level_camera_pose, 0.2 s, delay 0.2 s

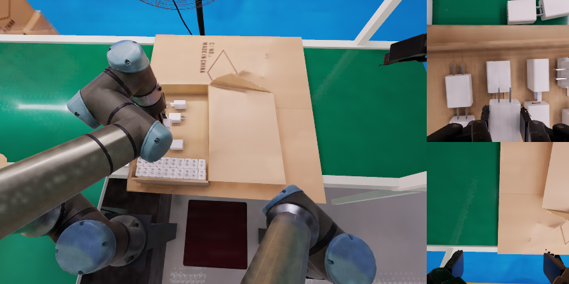R 369 323 290, 3 86 51, -100 1 4, 87. L -190 645 321, 0 100 0, 6 0 100, 34. Camera 750, -2 93 36, 100 2 0
R592581322503586551400501504087 L453661330500600500506500600034

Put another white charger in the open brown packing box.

R592581322503586551400501504088 L462670329500600500501500600000
